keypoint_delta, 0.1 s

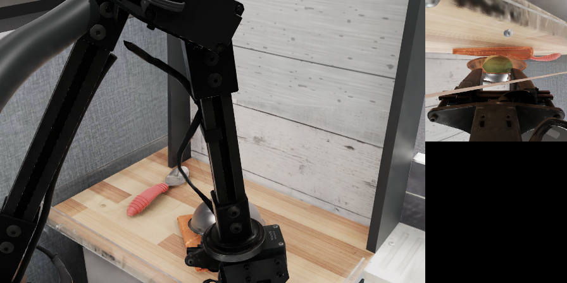R 21 363 458, -3 34 94, -100 0 -3, 37. Camera 403, 0 45 89, 100 0 0

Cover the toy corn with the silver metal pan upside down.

R498498501497522491507522492
